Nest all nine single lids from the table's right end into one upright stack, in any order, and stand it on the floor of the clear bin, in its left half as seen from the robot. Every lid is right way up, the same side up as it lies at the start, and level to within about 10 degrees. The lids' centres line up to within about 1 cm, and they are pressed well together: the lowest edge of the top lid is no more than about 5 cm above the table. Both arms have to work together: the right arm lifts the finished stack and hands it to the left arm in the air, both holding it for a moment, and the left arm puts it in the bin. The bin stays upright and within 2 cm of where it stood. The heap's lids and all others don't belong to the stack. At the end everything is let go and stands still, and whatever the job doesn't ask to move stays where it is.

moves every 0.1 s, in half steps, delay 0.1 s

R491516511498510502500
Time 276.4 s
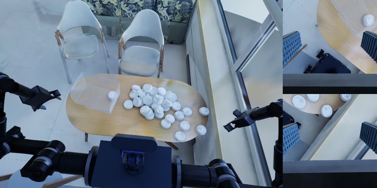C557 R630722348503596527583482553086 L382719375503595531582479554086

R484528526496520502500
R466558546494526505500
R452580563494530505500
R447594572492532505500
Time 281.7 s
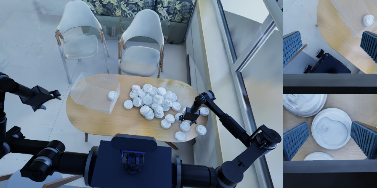C557 R594816388499600501598501480064 L382719375503595531582479554086

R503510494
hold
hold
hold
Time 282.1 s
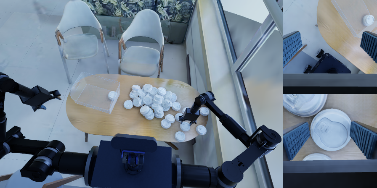C557 R595817386500600500598500481062 L382719375503595531582479554086

R493498515498506500522
R487496529498512500522
R471492555500520500518
R461490576500528500507
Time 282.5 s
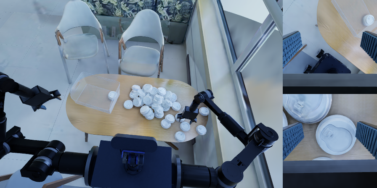C557 R593817393500600500596500471082 L382719375503595531582479554086

R466492562500526500500
R476494541500522500500
R492498519498512500500
R497498506
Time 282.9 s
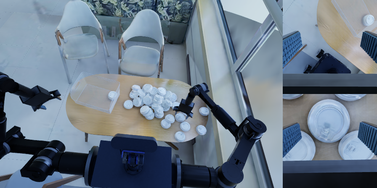C557 R588815403500600499590500457082 L382719375503595531582479554086

hold
hold
hold
R500516500
R498534498
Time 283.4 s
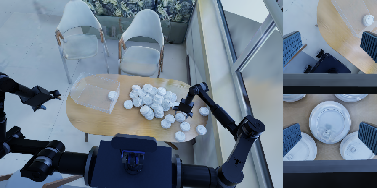C557 R588816403500600499590500456082 L382719375503595531582479554086

R498538498502500500495
R500536498502500500495
R502520500500500500495
R500506500498500500493
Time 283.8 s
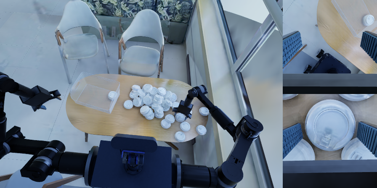C557 R588823402500600500590500457077 L382719375503595531582479554086

R500502500500500500493
R500500500500500500495
R500500500500502500493
R500500500500500500495
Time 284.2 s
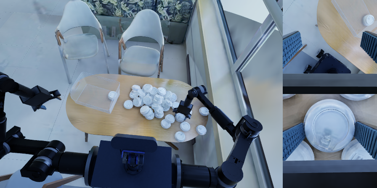C557 R588823403500600500590500456073 L382719375503595531582479554086

R500500500500500500495
R500484500500498500507
R500468500
R511458473500490500500
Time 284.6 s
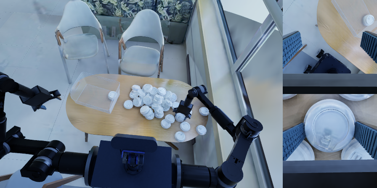C557 R588820403500600500590500457072 L382719375503595531582479554086

R525454443500482500500
R539472422500480500500
R541494410500480500500
R528520439500484500500
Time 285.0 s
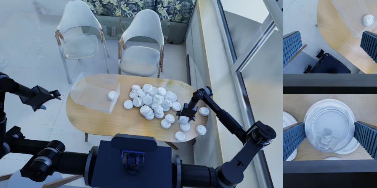C557 R593814388500600500596500471072 L382719375503595531582479554086

R515540472500486500500
R505538491500492500500
R502528496
R500514498
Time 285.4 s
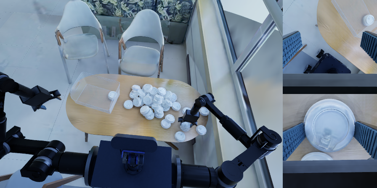C557 R595821384500600500597500477072 L382719375503595531582479554086

R500504500
hold
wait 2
R500500500500500500514
R500498500500500500512
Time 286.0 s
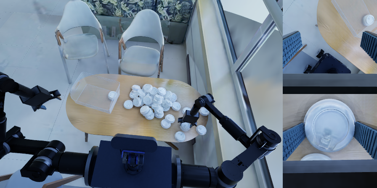C557 R595821384500600499597500478073 L382719375503595531582479554086

R494480503496502502510
R490460505494504505505
R449462531489506509500
R411474555483510512500
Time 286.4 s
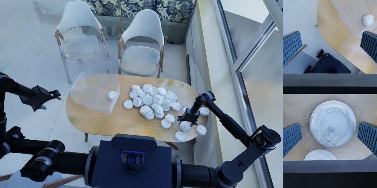C557 R592816386496600494597502474081 L382719375503595531582479554086

R388482563481510514500
R388486563481512516500
R412490545483510514500
R439494530487508511500
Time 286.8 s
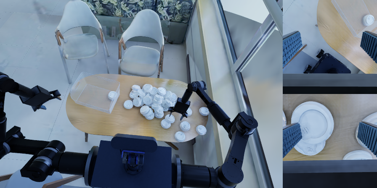C557 R571813399485597482594508466081 L382719375503595531582479554086

R471498515492504505500
R490498503
hold
hold
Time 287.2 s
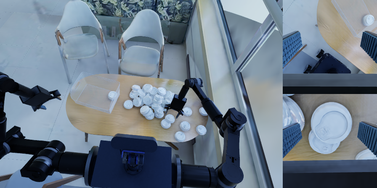C557 R567813401482596480593509464081 L382719375503595531582479554086

hold
R499516494500506500500
R499532488498514498500
R497536488498512498495
R495534490500508498495
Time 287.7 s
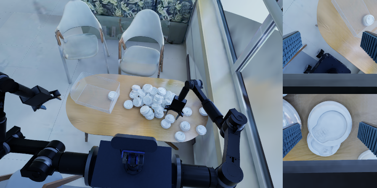C557 R567818399482596480590508457080 L382719375503595531582479554086

R497520494500504500495
R500508498500502500493
R500502500500500500493
R500500500500500500495
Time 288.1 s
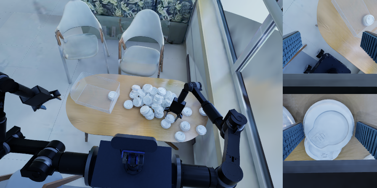C557 R567820399482596480589508455072 L382719375503595531582479554086

R500498500500500500493
R500500500500500500495
R504480498502502498495
R508458497502504496507
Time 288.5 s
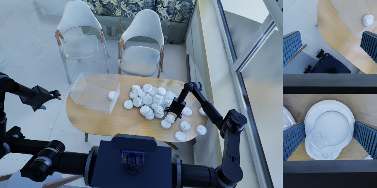C557 R567819398482596481589508455071 L382719375503595531582479554086

R550458479507512491500
R590468457515520484500
R617480446516524480500
R619488444516524480500
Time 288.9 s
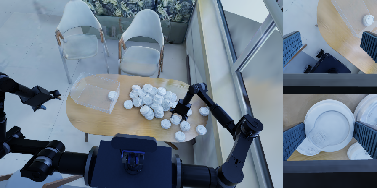C557 R582812390490599489583502444071 L382719375503595531582479554086

R590516459514522483500
R560540474513520485500
R527542485507510493500
R508532495
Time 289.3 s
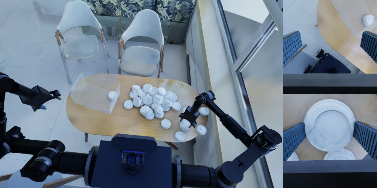C557 R595817384500600499575500434071 L382719375503595531582479554086

R500518498
R500506498
hold
hold
